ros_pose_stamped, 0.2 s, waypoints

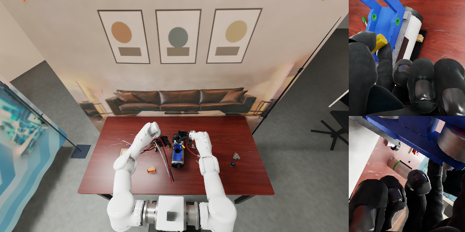R 517 7 196, -80 58 -15, -57 -65 51, 22, tips -52 -137 167, -24 -165 159, -30 -151 102, -14 -149 95, -3 -130 70. L 485 35 194, -50 -83 -25, 20 17 -97, 10, tips -15 144 197, -5 154 183, -1 133 118, 2 131 100, 14 126 83. Camera -71 -30 1282, 63 4 -77, 4 -100 -2
right_pose: {position: {x: 0.5172, y: 0.0075, z: 0.1964}, orientation: {x: -0.632, y: 0.419, z: 0.651, w: 0.030}}
right_gripper: {position: 0.0224}
right_thumb: {thumb_x: -0.0517, thumb_y: -0.1372, thumb_z: 0.1673}
right_index: {index_x: -0.0238, index_y: -0.1645, index_z: 0.1591}
right_middle: {middle_x: -0.0302, middle_y: -0.1507, middle_z: 0.1018}
right_ring: {ring_x: -0.0138, ring_y: -0.1491, ring_z: 0.0951}
right_little: {little_x: -0.0025, little_y: -0.1301, little_z: 0.0697}
left_pose: {position: {x: 0.4849, y: 0.0346, z: 0.1945}, orientation: {x: -0.240, y: -0.752, z: 0.598, w: 0.138}}
left_gripper: {position: 0.0098}
left_thumb: {thumb_x: -0.0154, thumb_y: 0.1441, thumb_z: 0.1966}
left_index: {index_x: -0.0051, index_y: 0.1535, index_z: 0.1835}
left_middle: {middle_x: -0.0009, middle_y: 0.1331, middle_z: 0.1178}
left_ring: {ring_x: 0.0022, ring_y: 0.1313, ring_z: 0.0997}
left_little: {little_x: 0.0143, little_y: 0.1259, little_z: 0.0833}

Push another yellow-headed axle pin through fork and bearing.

right_pose: {position: {x: 0.5169, y: 0.0074, z: 0.1952}, orientation: {x: -0.631, y: 0.418, z: 0.652, w: 0.028}}
right_gripper: {position: 0.0146}
right_thumb: {thumb_x: -0.0519, thumb_y: -0.1378, thumb_z: 0.1672}
right_index: {index_x: -0.0240, index_y: -0.1649, index_z: 0.1594}
right_little: {little_x: -0.0026, little_y: -0.1301, little_z: 0.0695}
left_pose: {position: {x: 0.4914, y: 0.0288, z: 0.1954}, orientation: {x: -0.245, y: -0.753, z: 0.594, w: 0.141}}
left_gripper: {position: 0.0029}
left_thumb: {thumb_x: -0.0131, thumb_y: 0.1431, thumb_z: 0.1966}
left_index: {index_x: -0.0048, index_y: 0.1528, index_z: 0.1830}
left_ring: {ring_x: 0.0022, ring_y: 0.1314, ring_z: 0.0996}
left_little: {little_x: 0.0143, little_y: 0.1258, little_z: 0.0834}
